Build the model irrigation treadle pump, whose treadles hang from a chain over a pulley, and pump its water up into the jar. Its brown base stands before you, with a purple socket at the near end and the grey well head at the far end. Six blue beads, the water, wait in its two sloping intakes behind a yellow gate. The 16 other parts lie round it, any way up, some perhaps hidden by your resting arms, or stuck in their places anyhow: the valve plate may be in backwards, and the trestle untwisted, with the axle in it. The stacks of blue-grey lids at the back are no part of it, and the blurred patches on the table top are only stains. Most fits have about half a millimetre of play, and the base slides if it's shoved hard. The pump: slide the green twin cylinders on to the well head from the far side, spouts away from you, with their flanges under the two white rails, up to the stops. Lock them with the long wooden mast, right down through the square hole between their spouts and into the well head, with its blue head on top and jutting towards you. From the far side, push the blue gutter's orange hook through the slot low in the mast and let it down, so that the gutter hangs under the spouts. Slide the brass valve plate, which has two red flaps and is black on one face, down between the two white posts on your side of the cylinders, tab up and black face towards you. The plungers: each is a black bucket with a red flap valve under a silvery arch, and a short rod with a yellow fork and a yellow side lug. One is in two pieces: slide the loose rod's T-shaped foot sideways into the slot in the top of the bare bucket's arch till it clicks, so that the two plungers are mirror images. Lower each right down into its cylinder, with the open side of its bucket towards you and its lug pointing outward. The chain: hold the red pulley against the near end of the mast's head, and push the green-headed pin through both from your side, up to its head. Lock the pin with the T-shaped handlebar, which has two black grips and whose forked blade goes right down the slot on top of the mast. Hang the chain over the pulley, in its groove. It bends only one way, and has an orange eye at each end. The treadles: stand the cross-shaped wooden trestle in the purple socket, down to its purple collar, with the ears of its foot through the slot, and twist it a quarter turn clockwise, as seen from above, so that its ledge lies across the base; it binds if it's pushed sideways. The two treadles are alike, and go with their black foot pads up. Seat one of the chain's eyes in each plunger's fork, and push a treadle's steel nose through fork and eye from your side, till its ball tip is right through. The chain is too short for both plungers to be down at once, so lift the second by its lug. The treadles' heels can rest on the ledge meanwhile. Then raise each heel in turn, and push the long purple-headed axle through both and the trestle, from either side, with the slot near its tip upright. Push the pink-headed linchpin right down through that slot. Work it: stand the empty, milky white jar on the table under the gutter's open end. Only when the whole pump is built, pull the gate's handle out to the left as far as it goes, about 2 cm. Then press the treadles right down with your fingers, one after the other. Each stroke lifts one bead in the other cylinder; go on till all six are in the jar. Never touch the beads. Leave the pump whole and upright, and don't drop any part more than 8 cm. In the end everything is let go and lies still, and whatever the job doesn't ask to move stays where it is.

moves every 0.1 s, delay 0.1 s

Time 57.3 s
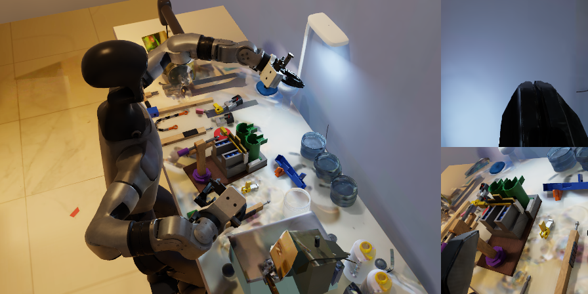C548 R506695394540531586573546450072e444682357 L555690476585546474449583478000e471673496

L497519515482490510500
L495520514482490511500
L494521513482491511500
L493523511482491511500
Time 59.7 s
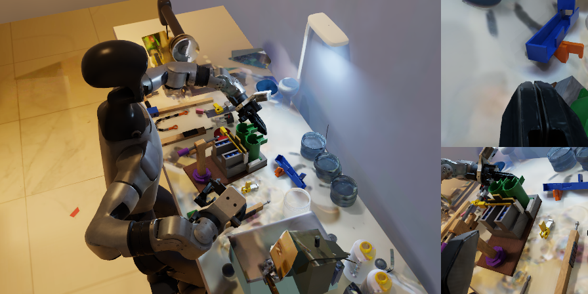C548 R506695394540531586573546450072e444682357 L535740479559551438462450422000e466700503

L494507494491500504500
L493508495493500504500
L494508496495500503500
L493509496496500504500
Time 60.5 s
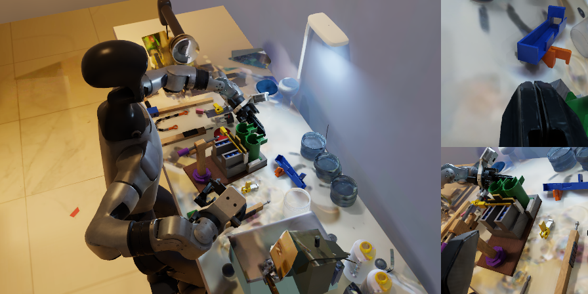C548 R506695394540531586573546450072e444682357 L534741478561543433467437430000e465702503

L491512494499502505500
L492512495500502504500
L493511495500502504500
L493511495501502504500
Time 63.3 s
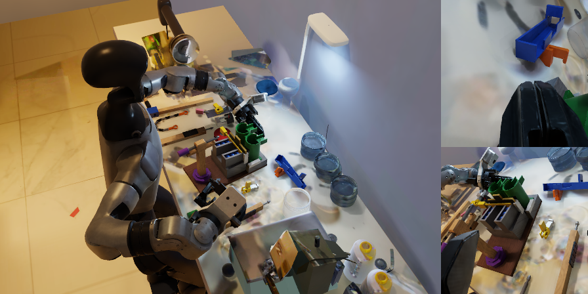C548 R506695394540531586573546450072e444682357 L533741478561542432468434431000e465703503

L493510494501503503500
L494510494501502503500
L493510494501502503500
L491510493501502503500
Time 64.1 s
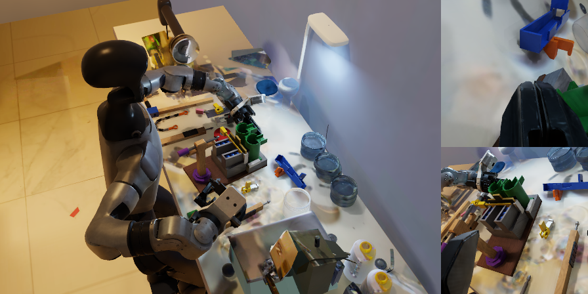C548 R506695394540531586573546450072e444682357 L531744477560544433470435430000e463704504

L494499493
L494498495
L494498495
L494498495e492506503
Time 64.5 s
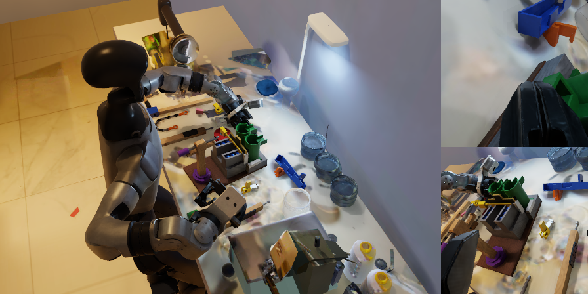C548 R506695394540531586573546450072e444682357 L528745476559546433471435430000e461705505

L494498494e491507503
L495497495500501499500
L496497495
L497497496
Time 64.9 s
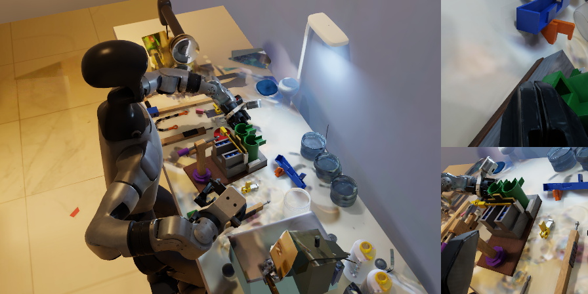C548 R506695394540531586573546450072e444682357 L527745476560546434471435430000e459706505

L497498496
L497498496
L498498496
L498498496
L497498496
L497498496
L498498496
L498498496
L498498496
L498498496
L498498496
L498498496
L498498496
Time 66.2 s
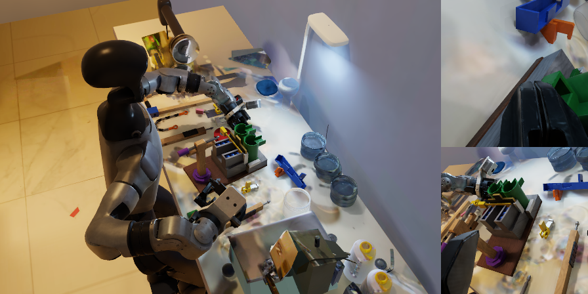C548 R506695394540531586573546450072e444682357 L527745475560546434471435430000e459706506

L498498497
hold
hold
hold
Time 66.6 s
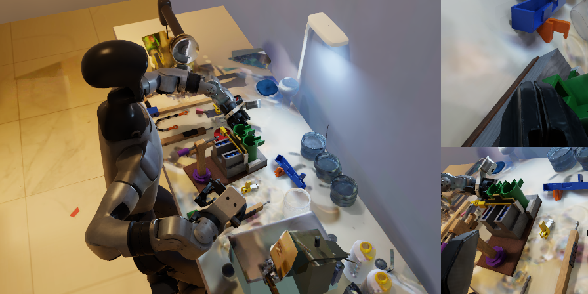C548 R506695394540531586573546450072e444682357 L527745475559545433470435430000e459706506

hold
L501497504
L502495509
L500493514
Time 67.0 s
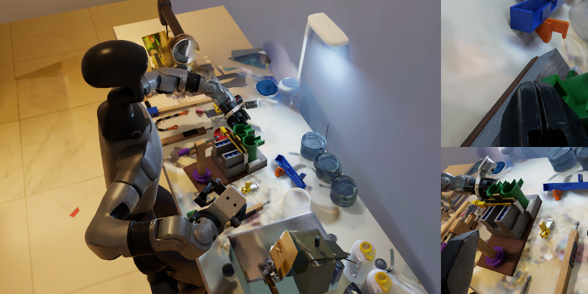C548 R506695394540531586573546450072e444682357 L527744475558544432470434431000e459706506

L497494520
L497495516
L497495515
L498494513
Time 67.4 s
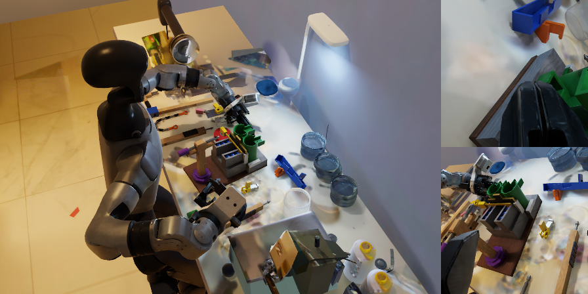C548 R506695394540531586573546450072e444682357 L525742479558544431469434432000e458704507

L498494514
L499496510
L499497510
L499497511
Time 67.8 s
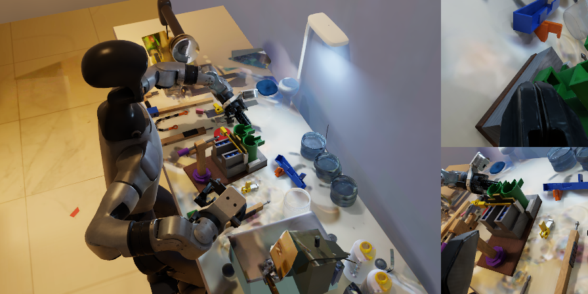C548 R506695394540531586573546450072e444682357 L524740482558544431469434432000e457703508

L499497511
L500497510
L500497510
L500497511
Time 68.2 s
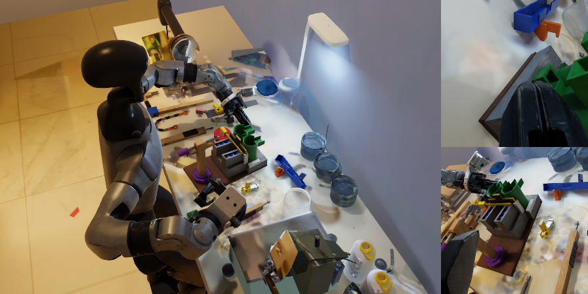C548 R506695394540531586573546450072e444682357 L523739483558544431469434432000e456702509

L500498511
L501499508
L501501507
L501501507
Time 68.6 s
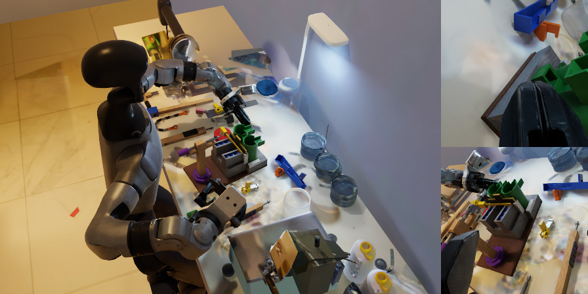C548 R506695394540531586573546450072e444682357 L523738484558544431469434432000e456701509

L501501507
L501501507
L502501506
L502501506
L502501506
L502500506
L501500506
L501501505
L501501504
L501501504
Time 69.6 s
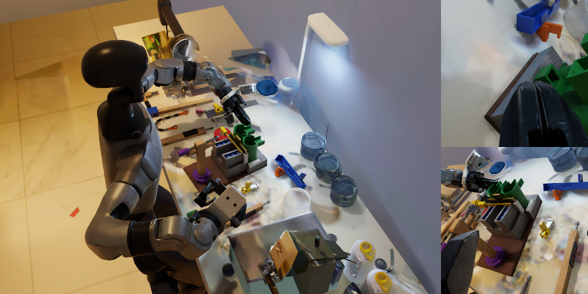C548 R506695394540531586573546450072e444682357 L523738485558544432469434431000e456701509

L501501504
L501500503
L501500503
L501500503
L501500503
L501500503
L501500503
L501500503
L501500503
L501500503
L501500502
hold
L500500502501500499500e500500500
L499503504504501498500e497501501
L496506508509501497500e493502503
L494508512514501495500e488504505
L495507516519501491500e484504506
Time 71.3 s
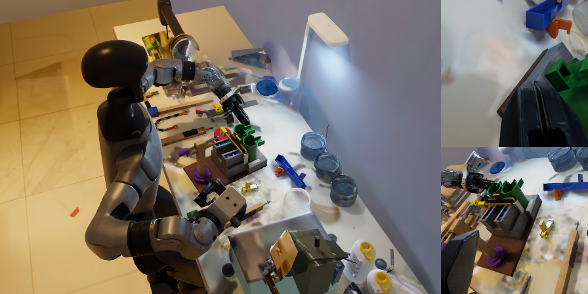C548 R506695394540531586573546450072e444682357 L522740488559548435468440427000e454702510

L497503519524502488500e481504506
L498497523528502484500e479503506
L500489526531502481500e476502506
L502479528534502478500e475500506
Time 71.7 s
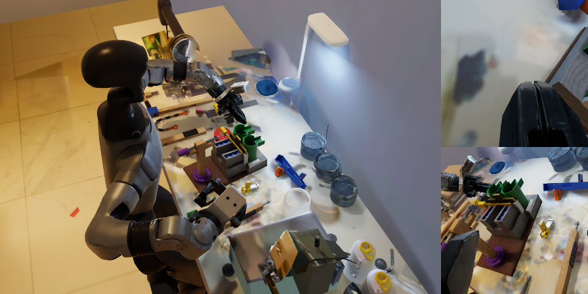C548 R506695394540531586573546450072e444682357 L520743495565557450461468414000e447703512

L504469527537503475500e475499505
L504460524538503473500e475497504
L504452518539504472500e476495503
L503445511538505472500e478493503
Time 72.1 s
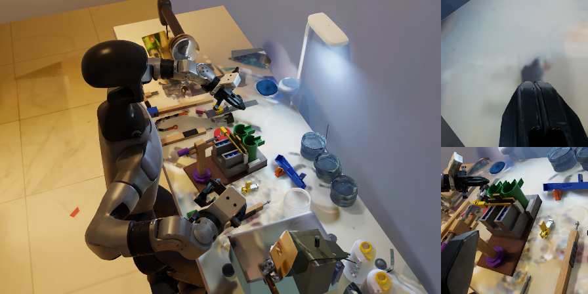C548 R506695394540531586573546450072e444682357 L519735505579555473457518411000e438703514

L501443504536507472500e480492502
L499444497533508474500e482492501
L497449491529508476500e485493501
L497456488524507480500e488493500
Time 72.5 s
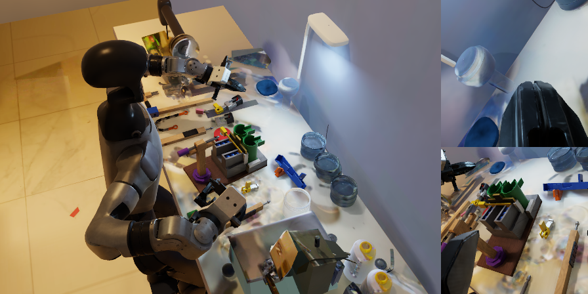C548 R506695394540531586573546450072e444682357 L519718507591538486463563432000e431700514

L496465488519506484500e491494500
L497477491513504489500e494496500
L498488496507502494500e497498500
L499495499503500498500
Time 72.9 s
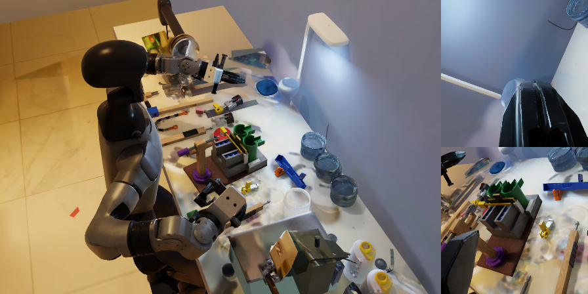C548 R506695394540531586573546450072e444682357 L518707503596525486471581449000e429699514

hold
hold
hold
hold
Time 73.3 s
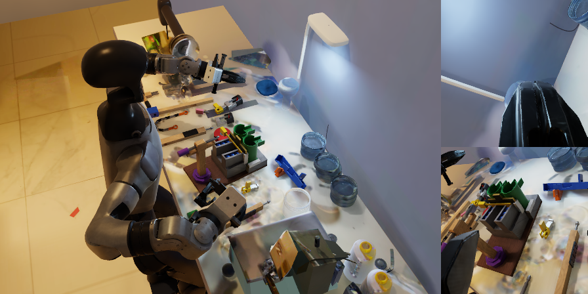C548 R506695394540531586573546450072e444682357 L518706502596525486472582450000e428698514

hold
hold
Le499500500
L499499500502501498500e498501500
